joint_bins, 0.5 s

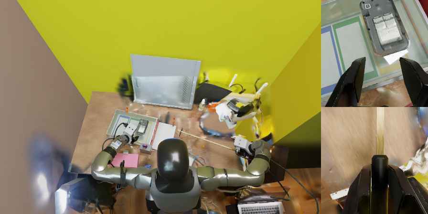R joints 20 -95 2 27 41 -20 69, 159 -373 111, 15 31 -94, 90 -44 0, 18. L joints -50 98 -60 -17 -79 24 -5, 288 207 96, 55 -35 -76, -58 -82 -4, 45. Camera -143 41 1156, 50 1 -87, -3 -100 -2

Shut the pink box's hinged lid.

128 128 128 128 128 128 128 0 129 113 141 122 102 140 170 189
